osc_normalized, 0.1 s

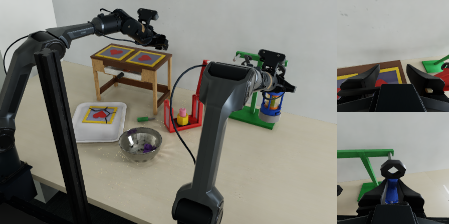R 571 -342 202, 89 -18 -42, -20 -98 0, 22. L 585 105 252, 79 -12 -60, -14 -99 1, 70. Camera -442 -448 706, 75 37 -54, 44 -90 0

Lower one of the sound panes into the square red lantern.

[0.000, 0.000, 0.000, 0.000, 0.000, 0.000, 1.00, 0.027, 0.029, -0.023, 0.008, 0.012, 0.035, -0.41]
